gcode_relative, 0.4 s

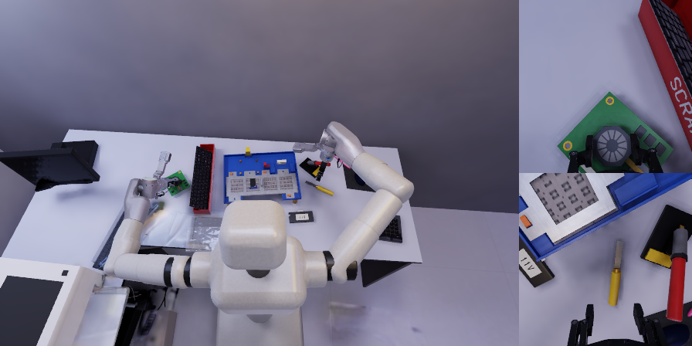R 477 -300 154, -2 1 -100, 90 -43 -2, 50. L 525 409 46, 59 -14 -80, -23 -97 0, 46. Camera -182 1 1288, 51 -1 -86, -3 -100 0

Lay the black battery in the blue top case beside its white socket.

T1 G91 G1 X-79.2 Y23.6 Z-59.9 A-0.6 B-0.8 C14.2 S60.9
T2 G91 G1 X-0.5 Y0.0 Z-0.4 A0.1 B0.2 C-0.1 S0.0
